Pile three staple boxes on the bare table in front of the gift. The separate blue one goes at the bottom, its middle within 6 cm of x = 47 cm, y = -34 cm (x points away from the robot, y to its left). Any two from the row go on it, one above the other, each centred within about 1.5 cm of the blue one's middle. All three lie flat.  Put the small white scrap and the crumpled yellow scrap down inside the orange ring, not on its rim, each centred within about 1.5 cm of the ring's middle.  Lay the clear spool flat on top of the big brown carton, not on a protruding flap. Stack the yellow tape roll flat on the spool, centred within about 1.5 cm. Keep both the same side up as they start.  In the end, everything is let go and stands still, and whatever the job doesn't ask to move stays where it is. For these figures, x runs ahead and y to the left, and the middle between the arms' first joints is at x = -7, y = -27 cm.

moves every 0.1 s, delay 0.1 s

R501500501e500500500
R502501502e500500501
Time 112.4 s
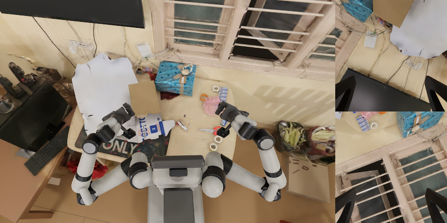C562 R566699362500562579411465528089e607729275 L441701360497563578416540464089e404731271

R504501504499500502500e501500503
R507501507498500503500e502500505
R510501510498500504500e502501506
R513500512498500505500e502501507
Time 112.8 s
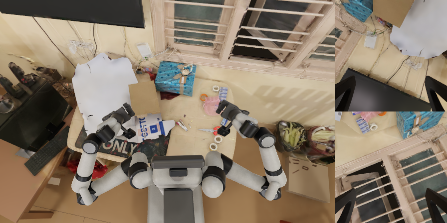C562 R568700364499563578412463529089e607729276 L441701360497563578416540464089e404731271

R514502513498499505500e502501507
R516503515498500506500e502501508
R517505517497500507500e503501510
R517506519496499507500e503500512
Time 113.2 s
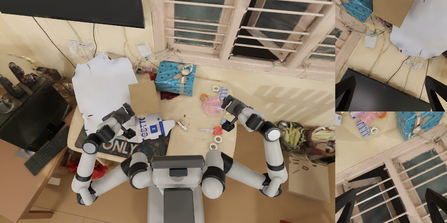C562 R573702370494566575415458531089e608729280 L441701360497563578416540464089e404731271

R517508520496499507500e503500513
R517511521496499507500e503500513
R517514522495499507500e503500514
R517517523494499508500e503500515
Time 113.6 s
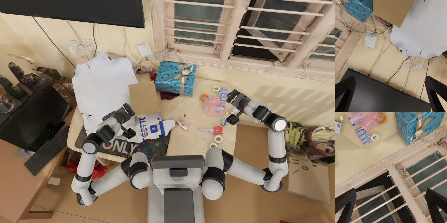C562 R580707378487571569419452534089e610730285 L441701360497563578416540464089e404731271

R515520523493499507500e503500515
R513523523493499507500e502499515
R511527522492499506500e502499515
R509531521491498506500e502499516
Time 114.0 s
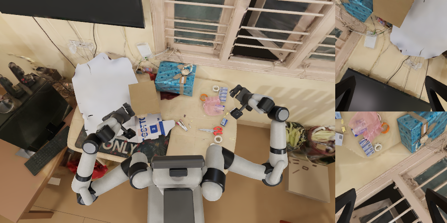C562 R585715387480576561423449538089e611729290 L441701360497563578416540464089e404731271

R507533520491498506500e501498516
R505536518490498505500e501498516
R501539515489497504500e500497516
R499541512489497504500e500497515
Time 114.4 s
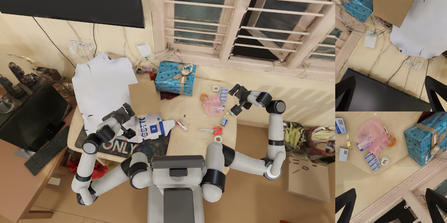C562 R588733395472584546426450545089e611729297 L441701360497563578416540464089e404731271

R497541509489496503500e500497514
R494544505488496502500e499496514
R492544500488495501500e499496514
R491543496488495501500e498495513
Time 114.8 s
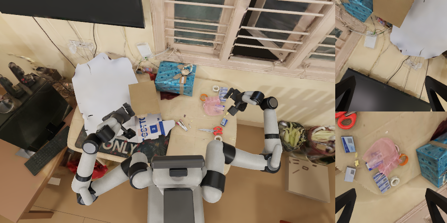C562 R586752398467590528424457550089e611727303 L441701360497563578416540464089e404731271

R491544493487495500500e498495513
R491543489487494499500e498494512
R491540485488494499500e498494511
R492537482489494499500e498494509
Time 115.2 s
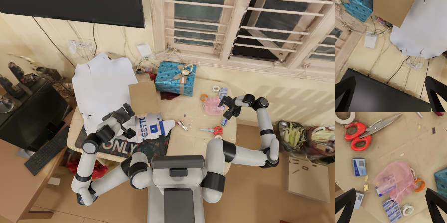C562 R582771393467594507420468551089e610725308 L441701360497563578416540464089e404731271

R493536478488493498500e497494509
R494535476488493497500e497494508
R496531475489494497500e497494507
R498527474490494497500e498494506
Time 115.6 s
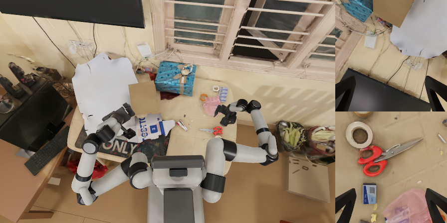C562 R579787384471595487414481548089e609723312 L441701360497563578416540464089e404731271

R499525473490494497500e498495505
R500522473491494497500e498495505
R501519475492494497500e498495504
R503516477493495498500e498495504
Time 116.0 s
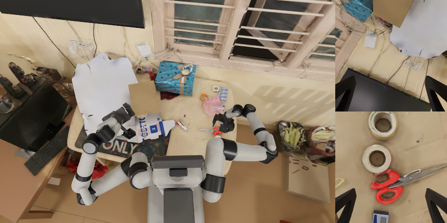C562 R578797372478593471410492542089e608721313 L441701360497563578416540464089e404731271

R503514480493496498500e498496503
R502511482494497498500e498497503
R502508485496497498500e499497501
R503506488497497499500e499498501
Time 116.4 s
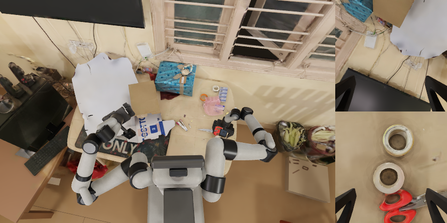C562 R579802365483591462407498538089e607719315 L441701360497563578416540464089e404731271

R502504493e499499501
R501502497e500500500
R499501498
R499501498
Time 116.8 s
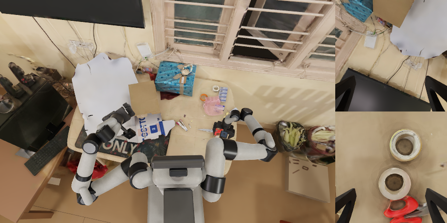C562 R580803363485590460407500536089e607719315 L441701360497563578416540464089e404731271

R499502498
R499502498
R499501498
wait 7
R498507499500500500484
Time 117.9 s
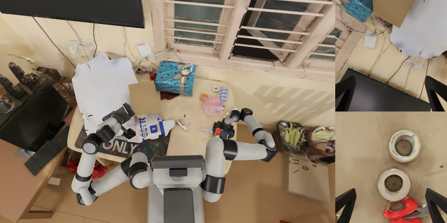C562 R580803362484590460407500536089e607719315 L441701360497563578416540464089e404731271

R496514498500500499484
R495512497499500500492
R496509500
R498509502
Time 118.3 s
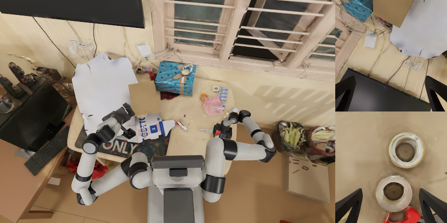C562 R579808360485590459406500535072e606722315 L441701360497563578416540464089e404731271

R499510502e497501505
R498509500e497500506
R499504502
R500502506
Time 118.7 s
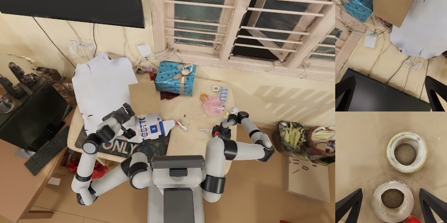C562 R578812359485589458406500535073e605723316 L441701360497563578416540464089e404731271

R501504505
R501506503
R500505502
R500503501500501500465
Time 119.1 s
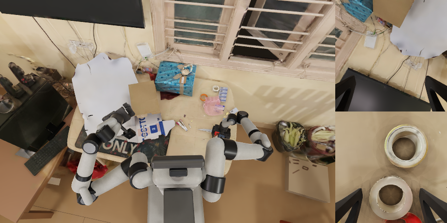C562 R578813361485590459406500535073e605724317 L441701360497563578416540464089e404731271

R501501502500501500465
R501500503500501500478
R501499503500501500489
R501499502500501499489
